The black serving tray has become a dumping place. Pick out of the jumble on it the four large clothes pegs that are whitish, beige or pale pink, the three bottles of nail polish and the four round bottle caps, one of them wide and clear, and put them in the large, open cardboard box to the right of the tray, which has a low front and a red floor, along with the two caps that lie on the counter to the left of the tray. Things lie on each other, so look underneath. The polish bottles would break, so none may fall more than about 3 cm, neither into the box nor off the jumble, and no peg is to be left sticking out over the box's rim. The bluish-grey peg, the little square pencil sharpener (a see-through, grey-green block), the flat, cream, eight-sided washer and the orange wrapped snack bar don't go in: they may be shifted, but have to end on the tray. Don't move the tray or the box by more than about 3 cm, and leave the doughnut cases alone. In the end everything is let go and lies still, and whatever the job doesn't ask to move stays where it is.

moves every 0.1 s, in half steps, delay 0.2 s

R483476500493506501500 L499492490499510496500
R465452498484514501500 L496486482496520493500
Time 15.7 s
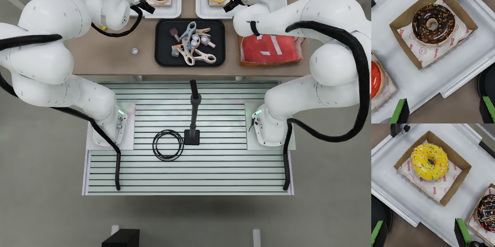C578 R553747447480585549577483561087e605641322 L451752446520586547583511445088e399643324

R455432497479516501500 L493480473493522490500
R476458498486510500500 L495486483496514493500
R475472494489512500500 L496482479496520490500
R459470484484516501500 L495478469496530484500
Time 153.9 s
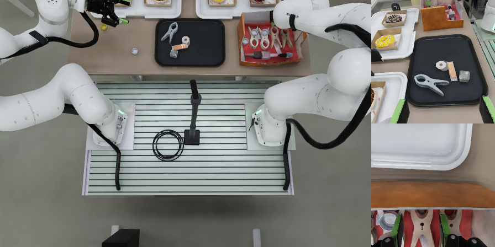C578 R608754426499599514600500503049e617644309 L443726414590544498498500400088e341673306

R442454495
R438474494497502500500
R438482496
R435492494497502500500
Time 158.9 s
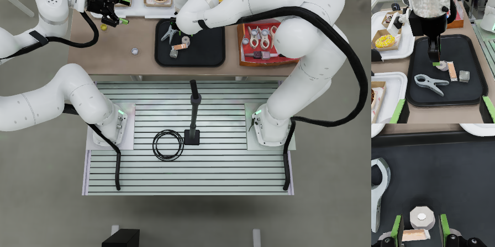C578 R499768417501600500600499491049e582649351 L443726414590544498498500400088e341673306

R500522500
R500514500
R500512500
R500514500
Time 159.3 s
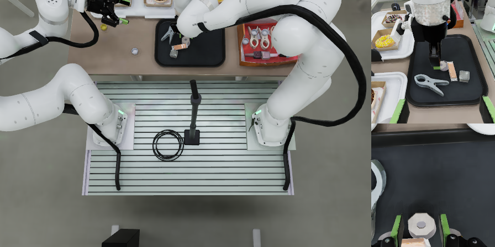C578 R499773417500600500600500491049e581650353 L443726414590544498498500400088e341673306

R500516500
R500514500
R500506500
hold
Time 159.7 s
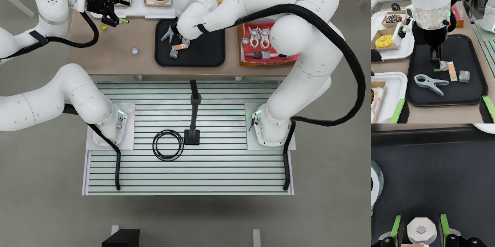C578 R499776417500600500600500491049e580650354 L443726414590544498498500400088e341673306

hold
hold
R500498500500500500460
R500498500500500500460
R500498500500500500460
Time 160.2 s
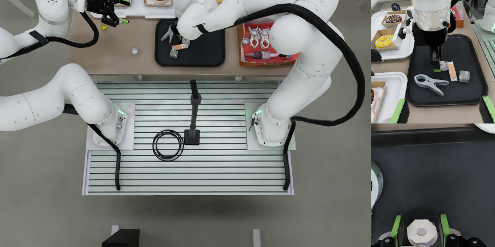C578 R499776418500600500600500491046e580650354 L443726414590544498498500400088e341673306

R501500499500500500462
R501500499500500500464
R501500499500500500464
R500476503500500500464
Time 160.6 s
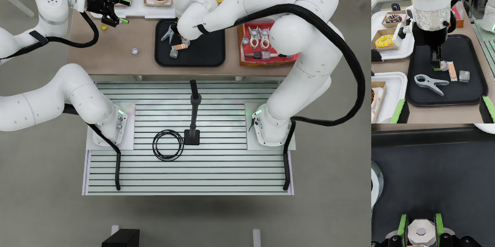C578 R500776417500600500600500491036e580650353 L443726414590544498498500400088e341673306

R501454504
R503462503
R501490499
R500512500
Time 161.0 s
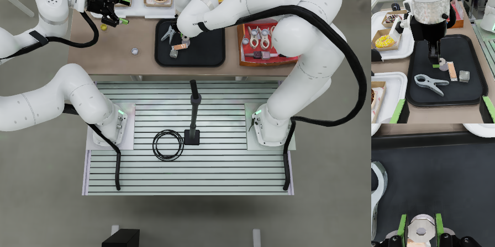C578 R500768418501600501600500491036e582649352 L443726414590544498498500400088e341673306

R499504501
hold
hold
hold
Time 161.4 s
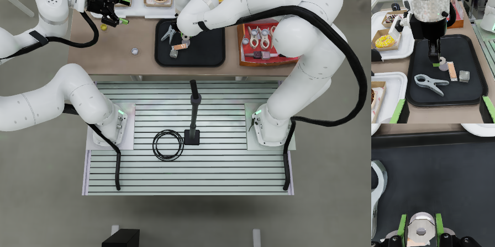C578 R500770418500600500600500491036e582649351 L443726414590544498498500400088e341673306

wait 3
R520504520
R536506537
R542506546
R528504531
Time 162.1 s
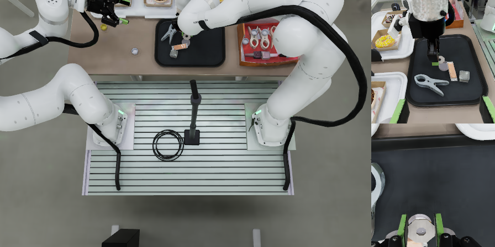C578 R504770422501600500600499491036e583649352 L443726414590544498498500400088e341673306

R511502511
R507510507
R504518507
R507522510
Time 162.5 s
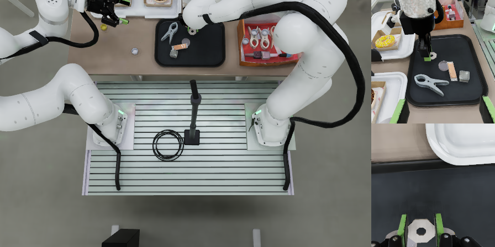C578 R508771426501600500600499491036e583649353 L443726414590544498498500400088e341673306

R506518509
R504512507
R504512507
R506514509
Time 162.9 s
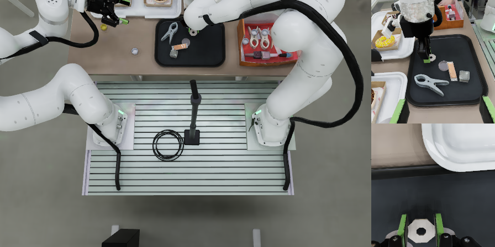C578 R509775427500600500600500491036e583650355 L443726414590544498498500400088e341673306

R507514507
R504508504
hold
hold
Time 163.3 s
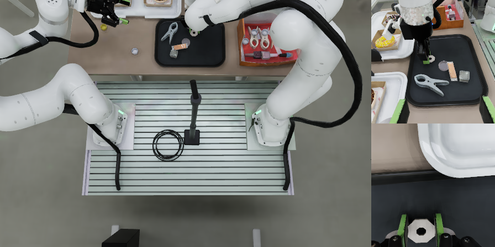C578 R510777428500600500600500491036e582650356 L443726414590544498498500400088e341673306

hold
hold
R499500501500500500516
R497500500500500500516
R500498500500500500516
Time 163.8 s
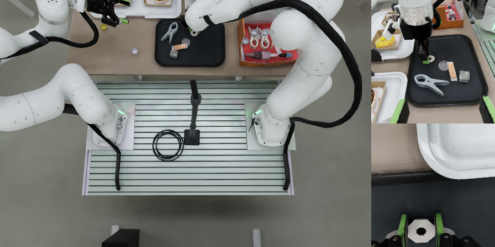C578 R510777428500600500600500491036e582651356 L443726414590544498498500400088e341673306

R500498500500500500510
R499452499
R499404496
R483392466497496500500
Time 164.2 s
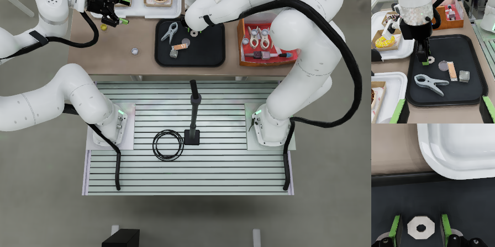C578 R510775429500600501600500491051e583649354 L443726414590544498498500400088e341673306

R467422440497494500500
R461476443497494500500
R476496464
R489502480500498500500
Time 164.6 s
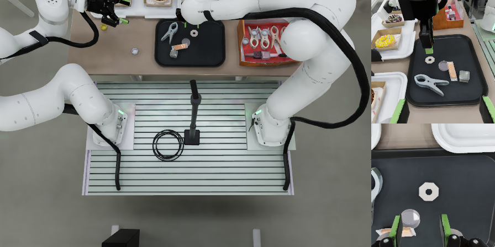C578 R504758420500600500600500495051e587646347 L443726414590544498498500400088e341673306

R486500480
R487498481500498500500
R495500486
R496500487
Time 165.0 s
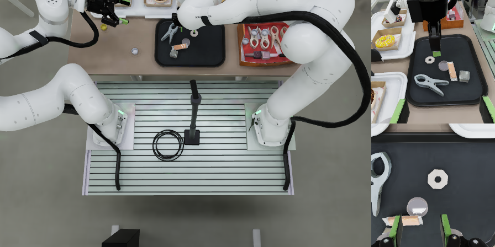C578 R501758416500600500600500497051e586646345 L443726414590544498498500400088e341673306

R493500484500498500500
R490498484
R493498487
R497500494
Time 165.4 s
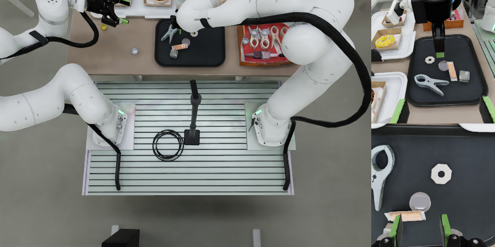C578 R500758413500600500600500498051e586646345 L443726414590544498498500400088e341673306

hold
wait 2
R501528499
R501554499
R499566501
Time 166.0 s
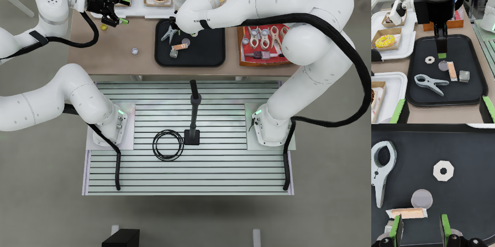C578 R499759412500600500600500498051e585646346 L443726414590544498498500400088e341673306

R497546503
R499528501
R500524500
R499526501
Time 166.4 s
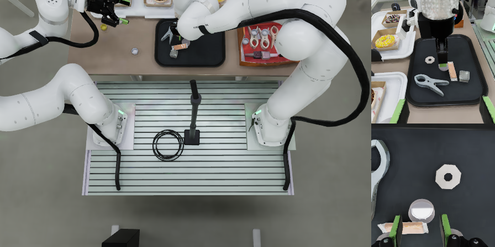C578 R499770412500600500600500498051e583648349 L443726414590544498498500400088e341673306

R499522501
R500516500
R500514500
R499516501
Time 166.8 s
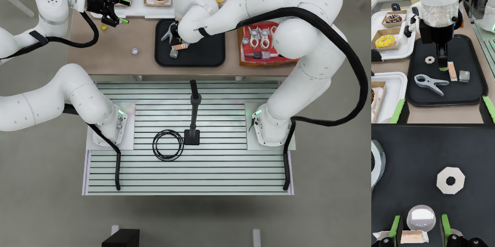C578 R500774412500600500600500498051e581649351 L443726414590544498498500400088e341673306

R499516501
R499514501
R500506500
hold
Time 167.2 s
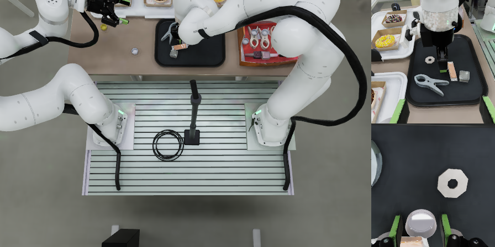C578 R499777413500600500600500498051e581649352 L443726414590544498498500400088e341673306

hold
hold
R499500499500498500460
R500498500500498500460
R500498500500500500460
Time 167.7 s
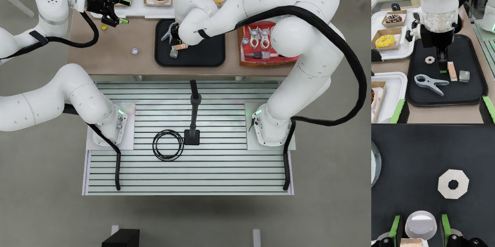C578 R499778413500600500600500498049e580650352 L443726414590544498498500400088e341673306

R500498500500500500460
R499500499500500500460
R499500499500500500460
R514498511
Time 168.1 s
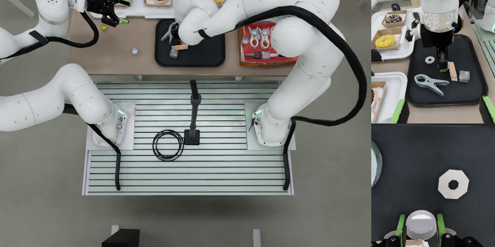C578 R499777413500600500600500498040e581649352 L443726414590544498498500400088e341673306

R529496522
R531458523
R518420513
R510388499
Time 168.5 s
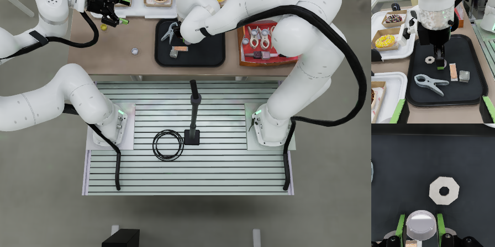C578 R504775417500600500600500498040e583648350 L443726414590544498498500400088e341673306

R513386496
R534404498
R551416498
R537458498
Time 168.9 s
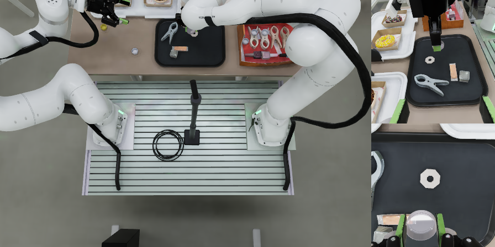C578 R507752416500600500600500498040e590644341 L443726414590544498498500400088e341673306

R510490496
R493512499
R497504503
hold
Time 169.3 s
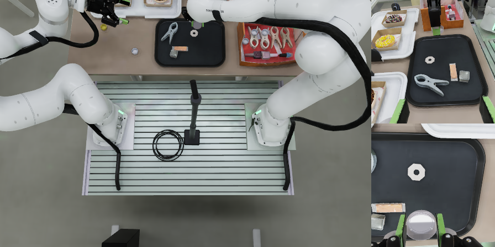C578 R512747416500600500600500498040e594642336 L443726414590544498498500400088e341673306

hold
hold
hold
hold
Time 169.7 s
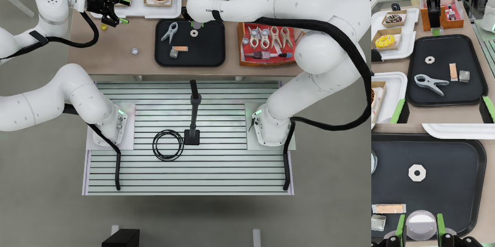C578 R512746416500600500600500498040e595642335 L443726414590544498498500400088e341673306

R528492498
R557484498
R574478495
R569484494499498501490
R567492494
R569492497
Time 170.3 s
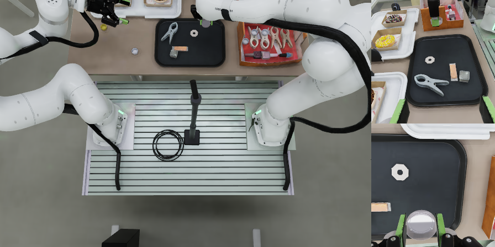C578 R525743416501600500600499498040e600641329 L443726414590544498498500400088e341673306

R569490494501498501490
R568494492
R569498494
R569500497
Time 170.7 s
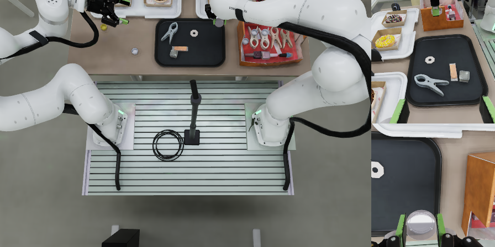C578 R540741415500600500600500499040e606641321 L443726414590544498498500400088e341673306

R571498495500498500490
R571500495
R571500495
R569500497500498500490
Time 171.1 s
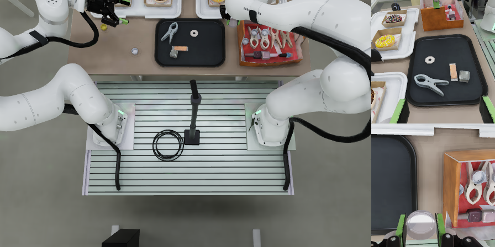C578 R554741414500600500600500499040e611642313 L443726414590544498498500400088e341673306

R571500495
R571500495
R571500495500498500490
R568500495
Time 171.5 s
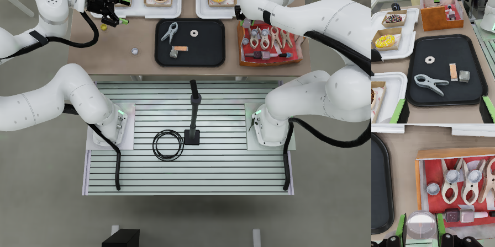C578 R569741413500600500600500500040e616644307 L443726414590544498498500400088e341673306

R569500497
R571500495501496501490
R571500495
R569502494
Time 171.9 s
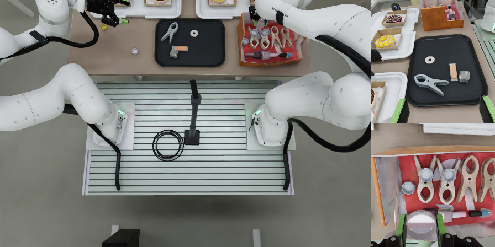C578 R584741413500600500600500501040e618646301 L443726414590544498498500400088e341673306

R568506495
R569506497
R561524496
R552542496
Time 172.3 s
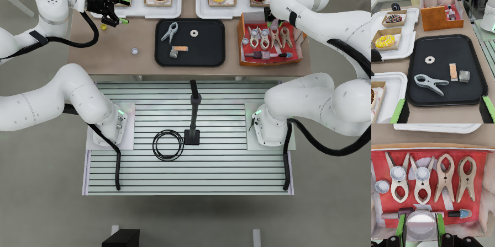C578 R599742412500600500600500502040e620648296 L443726414590544498498500400088e341673306

R544552499e489494508
R530558502e487490521
R514562503
R500564503
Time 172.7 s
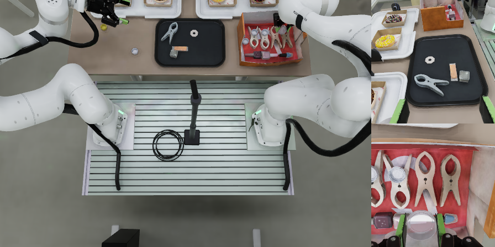C578 R609751411500600500600500502040e619647297 L443726414590544498498500400088e341673306

R501542504
R500532503
R500528500
R500532500
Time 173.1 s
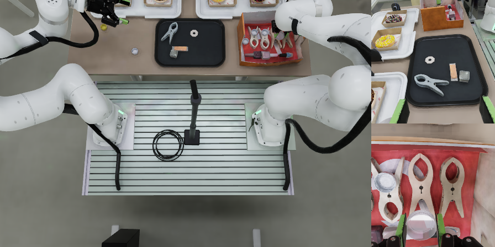C578 R609761411500600500600500502039e617645302 L443726414590544498498500400088e341673306

R500524503
R500518503
R500516503
R500516503
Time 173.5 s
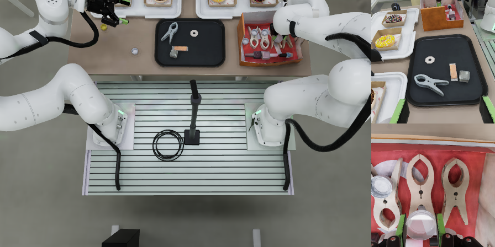C578 R609767411500600500600500502039e617644306 L443726414590544498498500400088e341673306

R499516501
R499516501
R499510501
R500504503
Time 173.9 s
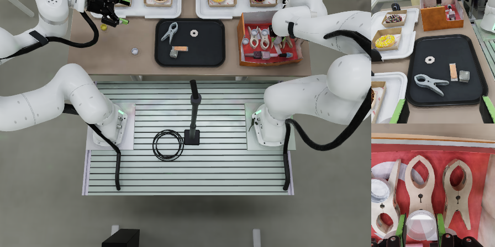C578 R609770411500600500600500502039e616644308 L443726414590544498498500400088e341673306

hold
hold
hold
R499500501500498500514 L480514508493496513461
R499500501500498500511 L460528516486492528461
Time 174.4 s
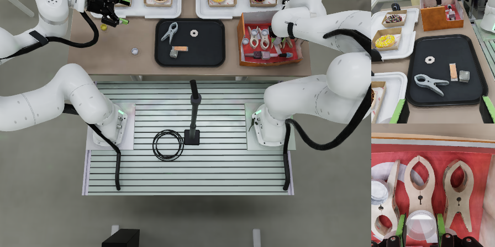C578 R609770411500600500600500502039e616644308 L443726414590544498498500400088e343671306

R500498500500500500511 L447534521483490537463
R500498500500500500506 L450528518483488534473
R500468500 L459526515486490528482
R499438499 L466522511490492524491
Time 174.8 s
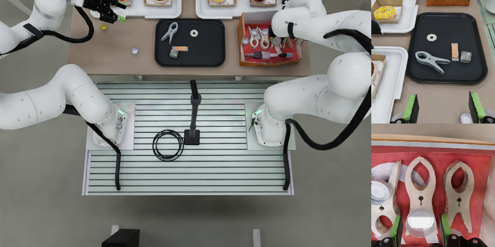C578 R609770411500600500600500503050e617644307 L434733419578562499508489401057e350664307

R500418497 L470518512490492521500
R499452496 L479512507494494514500
R501458499 L477512505494494514500
R506446500499500501500 L473518507493490518500
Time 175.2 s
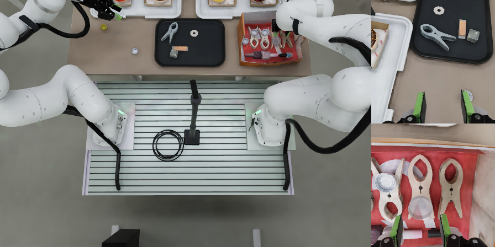C578 R609757411500600501600500503050e618646300 L428736421569573498515484402048e357658308

R511422500499500504500 L467522512491490523500
R509448497 L480512508494494514500
R523466500500500506500 L479512507494494514500
R540462503500500508500 L472516508494490517500
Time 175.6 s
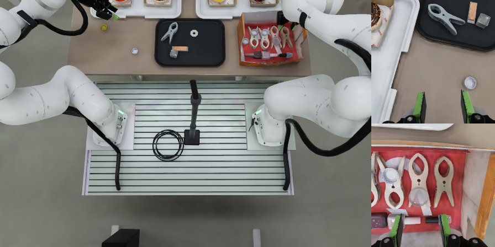C578 R611745412498600500600502502050e619648295 L423740423559581499523481405048e363655310

R554444503500500511500 L466520511494488523500
R531460500500498508500 L480512508496492516500
R531478503498498510500 L479514510496492516500
R548482506498500513500 L470518512494488520500
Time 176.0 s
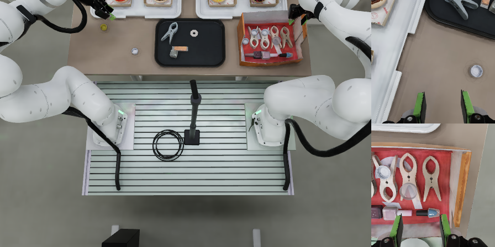C578 R620737413492600501600507503050e621649294 L418743425549587499532481407048e368652312

R571472509500500517500 L464522515495488524500
R565472506501498516500 L469520514495488524500
R559476506500498514500 L464522512496486521500
R559474509500500514500 L466520514496486521500
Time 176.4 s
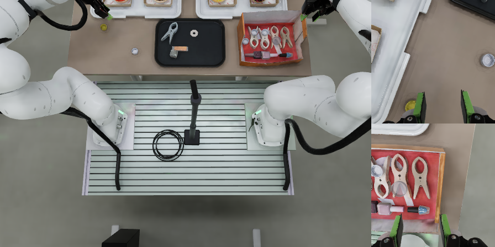C578 R632733414483598501598517503050e622649296 L411747428536593499543483411048e373649315

R561472511500500514500 L466522514497486523500
R559474509500498514500 L469520514498488524500
R555476508500498514500 L470518512498488521500
R535484507498498510500 L480512508498492513500
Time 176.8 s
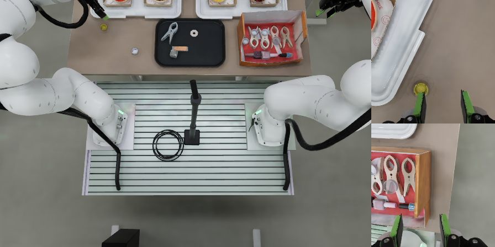C578 R645728415473596501596527502050e624647301 L405751430520598500554489416048e379647318

R525486506500498508500 L480510508500492511500
R523488506501500507500 L480512508498492513500
R528486503501500507500 L482512507498494513500
R520488503500498506500 L487510507498494510500
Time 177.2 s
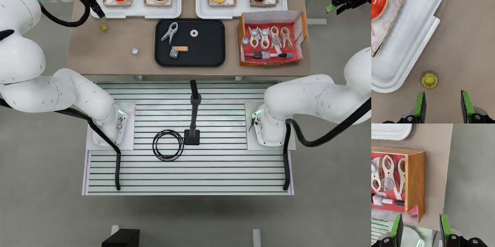C578 R653725417467594501594533502050e626646306 L400754432511599500560493420048e382646320

R514492506500498506500 L487506504500494508500
R513494504 L489506503501496507500
R513492502500500506500 L490506504501496507500
R508492503 L490508504500496506500
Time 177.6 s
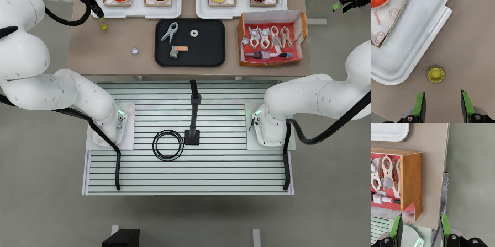C578 R657723417464593501593536503050e626645310 L398755433505600500563496422048e384645323

R506496503 L490508504500496506500
L489508506500496508500
R496498499 L491504503500498506500
R497498500
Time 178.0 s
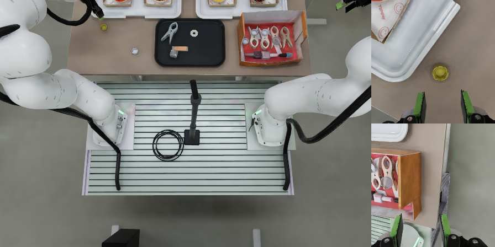C578 R658723417463593501593537503050e627645311 L396756434501600500565499424048e386645324

hold
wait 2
L500532497
L500560497
L501572499
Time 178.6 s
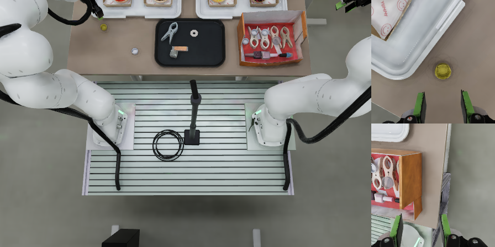C578 R658723417463593501593537503050e627645311 L396758434500600499565500424048e387644326

L503542503
L501528501
L500528500
L500536500
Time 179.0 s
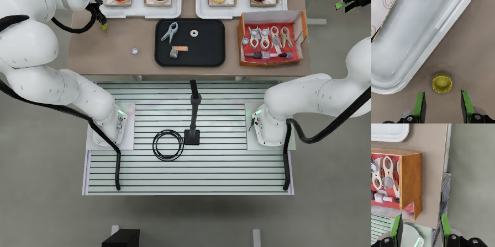C578 R658723417463593501593537503050e627645311 L396768433500600500565500424048e389644331

L503526503
L501518501
L501516501
L501516501
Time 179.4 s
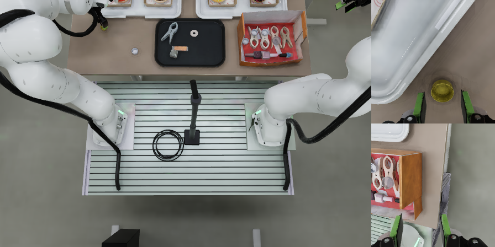C578 R658722417463593501593537503050e627645311 L395774433500600499565500424048e391644334

L501516501
L501516501
L501514501
L501508501
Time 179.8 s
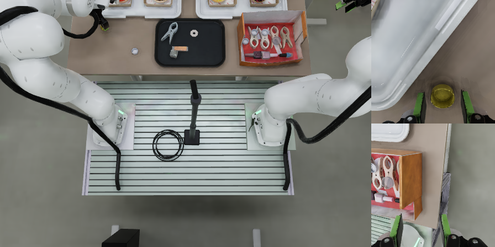C578 R658722417463593501593537503050e627645311 L396777433500600500565500424048e392644336

hold
hold
hold
L501498501500500500460
